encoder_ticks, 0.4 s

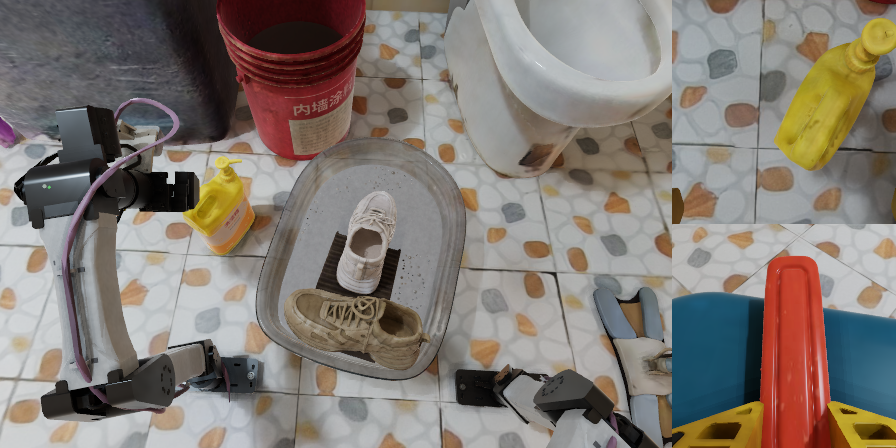R joints 133 101 106 -45 0 0, -332 54 312, -51 57 -64, 74 67 0, 24. L joints 13 77 98 -83 5 10, 274 363 323, 49 3 -87, 4 -100 -1, 94. Camera -49 47 922, 42 1 -91, 5 -100 1
3559,3197,3249,1540,2053,2048,24,2201,2919,3168,1106,2104,2164,94

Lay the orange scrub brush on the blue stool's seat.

3557,3198,3249,1540,2049,2048,62,2201,2919,3168,1106,2104,2164,94
